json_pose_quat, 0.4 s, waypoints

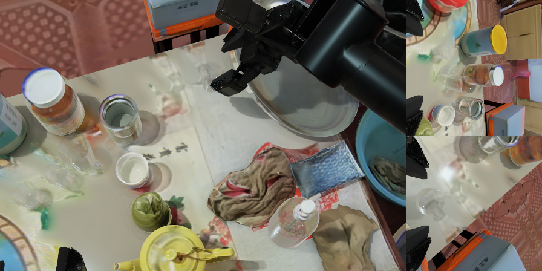R 611 -171 85, 34 46 -82, 81 -59 0, 68. L 367 229 207, 79 -11 -61, -15 -99 -2, 82. Camera 188 25 977, 31 -12 -94, -36 -93 0
{"right": {"position": [0.611, -0.171, 0.085], "rotation": [0.137, -0.851, -0.430, -0.267], "gripper": 0.068}, "left": {"position": [0.367, 0.229, 0.207], "rotation": [0.026, 0.894, -0.072, 0.442], "gripper": 0.082}}

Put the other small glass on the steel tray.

{"right": {"position": [0.620, -0.153, 0.042], "gripper": 0.074}}
